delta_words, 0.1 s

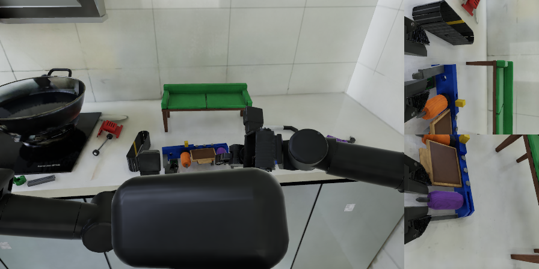R 77 528 632, -28 69 67, 96 26 14, 18. L -127 520 601, -3 26 97, 100 0 3, 34. Camera 562, 0 55 83, 100 0 0

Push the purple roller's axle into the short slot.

R right 0 open 2 L right 0 open 2
